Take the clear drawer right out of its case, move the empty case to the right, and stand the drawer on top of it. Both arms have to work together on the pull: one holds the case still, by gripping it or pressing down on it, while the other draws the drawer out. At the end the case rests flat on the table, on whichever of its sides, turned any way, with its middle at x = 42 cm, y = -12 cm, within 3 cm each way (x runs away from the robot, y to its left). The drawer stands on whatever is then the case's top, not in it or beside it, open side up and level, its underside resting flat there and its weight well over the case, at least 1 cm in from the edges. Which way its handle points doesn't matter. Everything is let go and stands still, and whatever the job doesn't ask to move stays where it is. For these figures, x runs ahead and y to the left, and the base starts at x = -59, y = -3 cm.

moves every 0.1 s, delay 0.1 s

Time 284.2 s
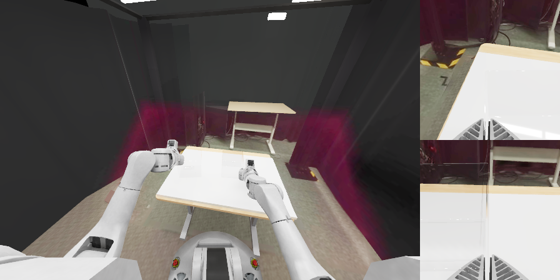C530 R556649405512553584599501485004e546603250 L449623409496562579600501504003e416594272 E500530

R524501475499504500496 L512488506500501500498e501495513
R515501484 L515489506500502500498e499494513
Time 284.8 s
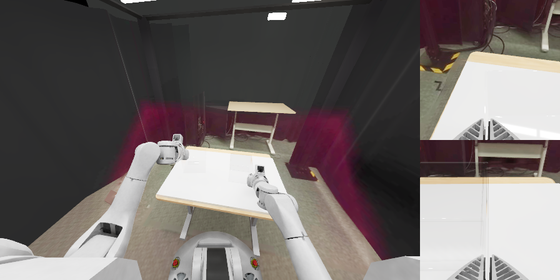C530 R566651395516554583598501480004e548604242 L456617413499562579600501501003e418591280 E500530

R503502498 L517492507500502500498
R501501499501500501514 L519493506
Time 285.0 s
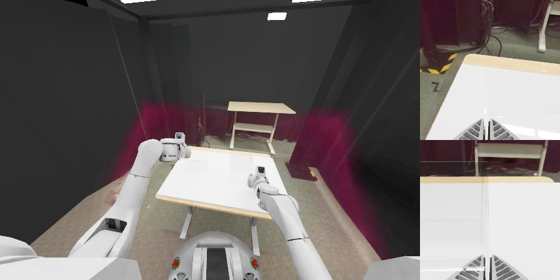C530 R566651395516553583598501481004e549604241 L460616414500562579600501500003e420591282 E500530

R501501499501500501507 L518493506500502500498
R501501499500500500527 L519495506500503500498e504495511
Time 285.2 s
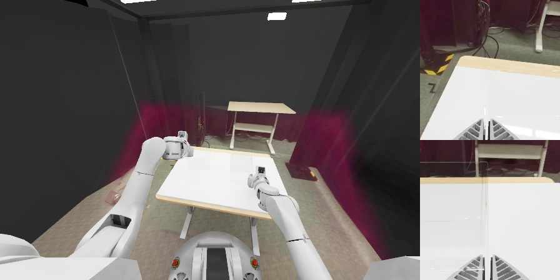C530 R566652395516553583598501481009e549604241 L464614415501562579600501498003e422590284 E500530

R501500500500500500522 L517496507
R500498493500500500514 L520496507500502500498
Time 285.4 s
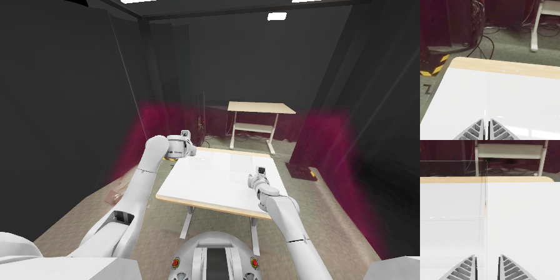C530 R566652395516553583598501481026e549604240 L468614416502562578600501496003e423590286 E500530

R498496487 L524496507
R495493471 L534496507501502500498
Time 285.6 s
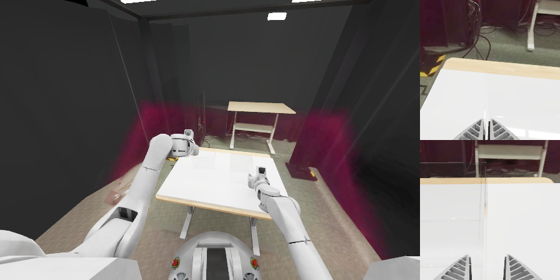C530 R566651393516553583598501480034e549604239 L472614417504562578600501495003e425589289 E500530

R492491458 L544497507501503500498
R493493461 L553497506500504500498
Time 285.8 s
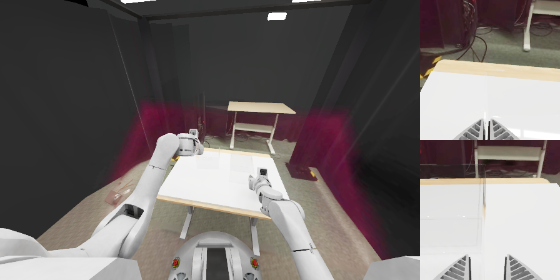C530 R565648387516552584598501480034e549603233 L480614418505562578600501493003e429588291 E500530

R497496469 L557496507500504499498
R502495476500498500500 L563495507501504499498
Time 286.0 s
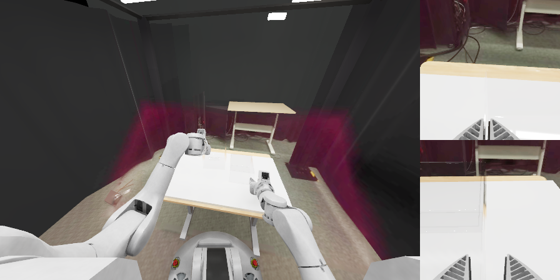C530 R564646379516553584598502480034e549602225 L495614419508562578599501489003e436586295 E500530

R506496479500496500500 L564495506501504500498e542491514
R511496482501495499500 L563495505500504500498e543490512
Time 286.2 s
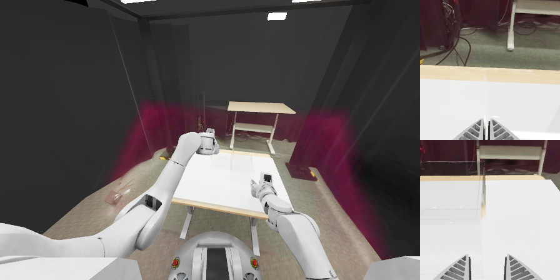C530 R565645376514552584598502482034e550601222 L504614420509562578599502487003e441585297 E500530

R511496483501494499500 L568496502500504498498
R512496486501494500500 L559495503500504498498
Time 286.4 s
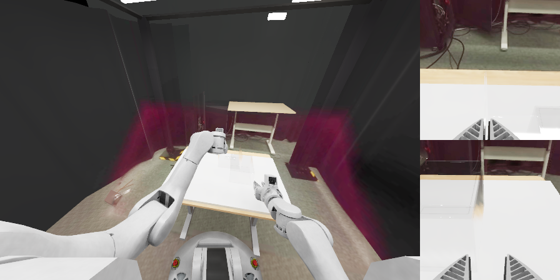C530 R567645373511552585599501486034e554600218 L517614421511562578599502484003e449583300 E500530

R511496488502494500500 L550495504500503499498
R508496491502495500500 L535495504
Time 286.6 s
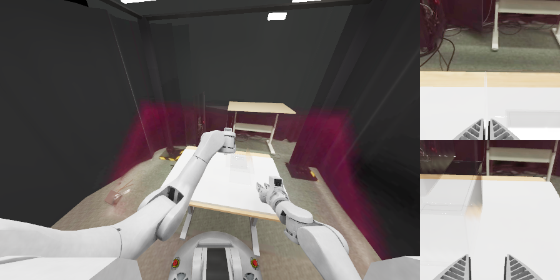C530 R570644370508551586599502490034e558599214 L528614421514562577598501482003e455580302 E500530

R506498492501497500500 L527495502501502500498
R502498496 L513497502
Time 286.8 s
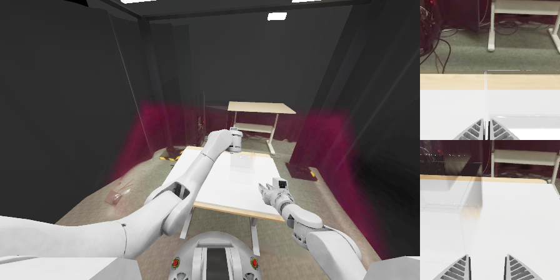C530 R572643368505550586600502493034e561598212 L536613421515562577598501480003e459577304 E500530

R499498499 L505497501
R499498500 L501498501
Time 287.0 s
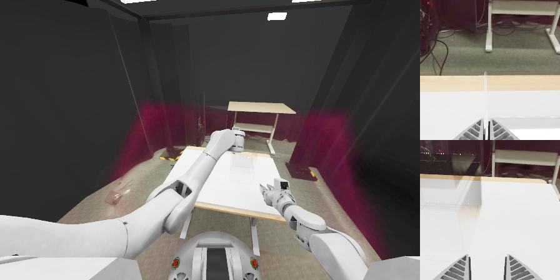C530 R572643368505550586600502493034e561598211 L537613422515562577598501480003e459576304 E500530

L501498501
L500498501
R499498501 L501498501
L501498500
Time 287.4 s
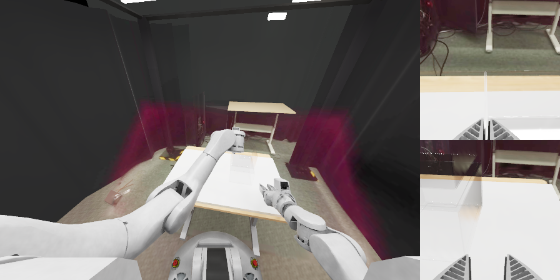C530 R572643368505550586600502494034e561598211 L537613422515562577598501480003e460576304 E500530

hold
hold
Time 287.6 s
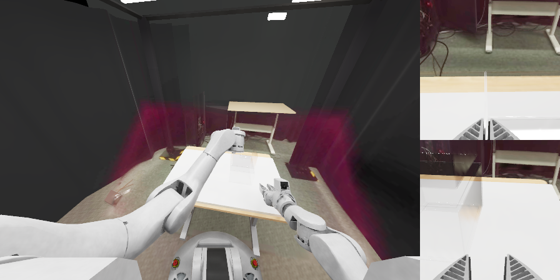C530 R572643368505550586600502494034e561598211 L537613422515562577598501480003e460576304 E500530

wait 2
L498504500
L497509500
L497511499
